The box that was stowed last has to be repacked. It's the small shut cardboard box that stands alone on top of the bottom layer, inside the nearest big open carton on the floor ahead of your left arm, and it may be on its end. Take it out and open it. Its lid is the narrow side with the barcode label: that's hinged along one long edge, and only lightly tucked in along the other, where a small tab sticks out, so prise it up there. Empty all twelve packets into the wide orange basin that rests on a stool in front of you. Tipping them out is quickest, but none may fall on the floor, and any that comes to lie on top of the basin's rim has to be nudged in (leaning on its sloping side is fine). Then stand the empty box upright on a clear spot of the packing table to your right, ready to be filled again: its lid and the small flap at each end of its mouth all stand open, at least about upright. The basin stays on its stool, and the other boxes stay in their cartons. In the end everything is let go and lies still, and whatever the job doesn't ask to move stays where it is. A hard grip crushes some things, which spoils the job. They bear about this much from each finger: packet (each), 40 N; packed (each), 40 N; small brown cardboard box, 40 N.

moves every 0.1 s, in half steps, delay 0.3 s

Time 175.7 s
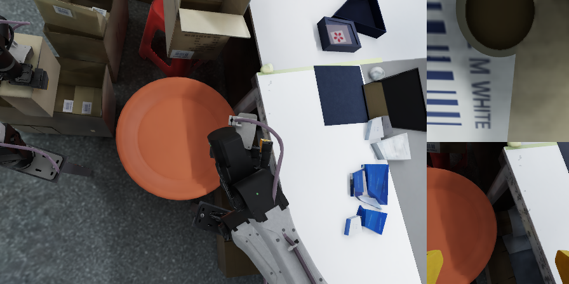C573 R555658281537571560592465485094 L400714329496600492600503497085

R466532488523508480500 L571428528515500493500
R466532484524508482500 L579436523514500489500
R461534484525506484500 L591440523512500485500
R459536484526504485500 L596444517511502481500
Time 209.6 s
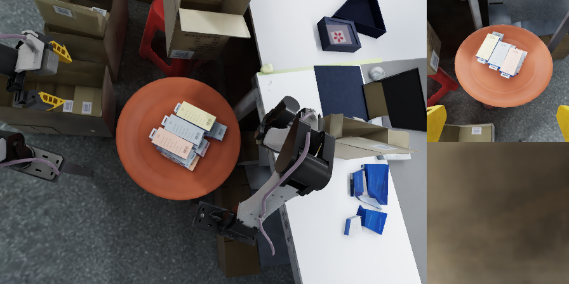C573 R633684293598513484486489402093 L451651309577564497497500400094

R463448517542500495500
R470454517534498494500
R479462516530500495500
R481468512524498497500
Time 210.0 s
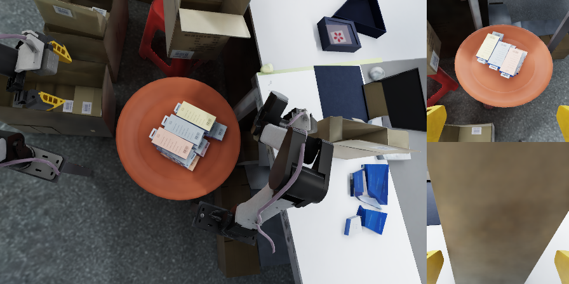C573 R624682292597519486488489401093 L451651309577564497497500400094

R481470512521496499500
R481470515519496500500
R480474513516494502500
R481474515517494501500
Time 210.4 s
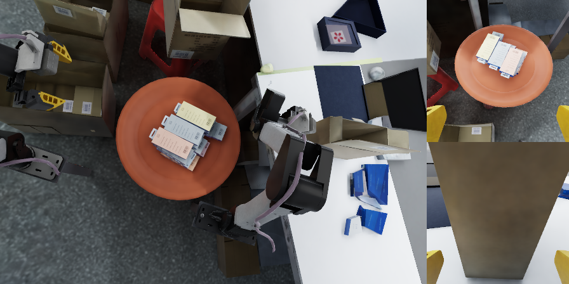C573 R621679293597520488489495401093 L451651309577564497497500400094

R485474514516496499500
R489478512513498499500
R493484512511500498500
R496482512512500497500
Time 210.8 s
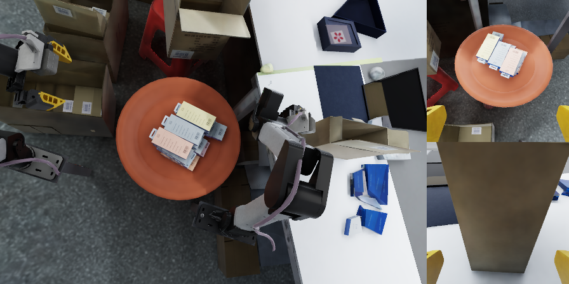C573 R619678294597522491492497400093 L451651309577564497497500400094

R496480512512500497500
R495482510511500495500
R497482509509500496500
R499486506505500497500
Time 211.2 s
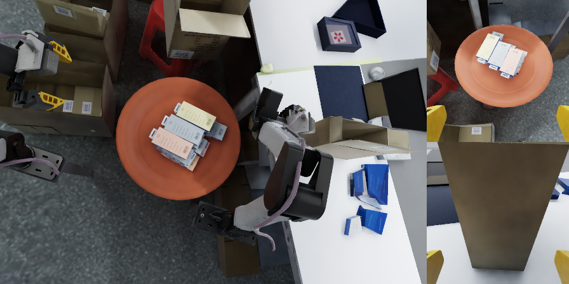C573 R619678294597523491492497400093 L451651309577564497497500400094

R501490502
R500494500
hold
hold
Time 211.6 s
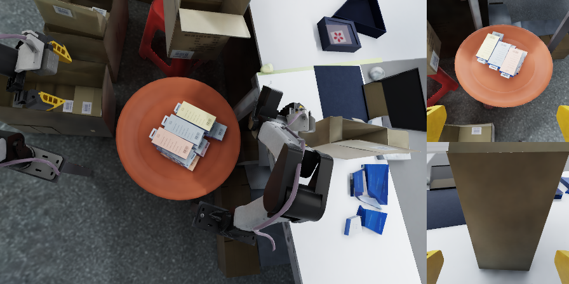C573 R619676295597522493492501400093 L451651309577564497497500400094

hold
hold
hold
hold
hold
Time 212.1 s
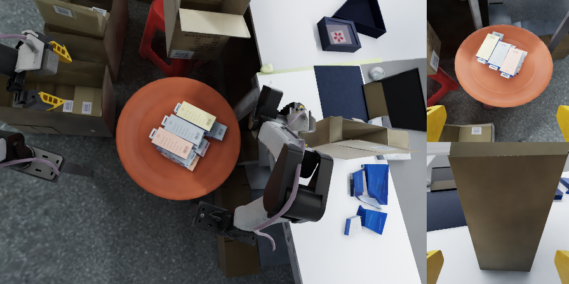C573 R619676295597522493492502400093 L451651309577564497497500400094

hold
hold
hold
hold
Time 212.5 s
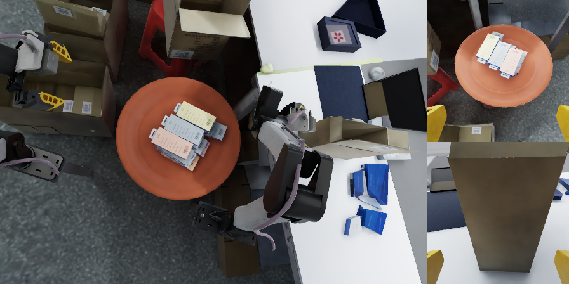C573 R619676295597521492492501400093 L451651309577564497497500400094

hold
hold
hold
hold
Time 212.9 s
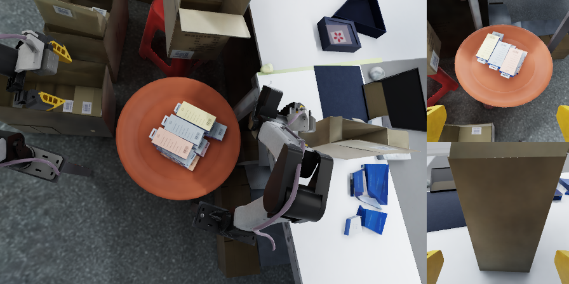C573 R619676295597521492492501400093 L451651309577564497497500400094

done
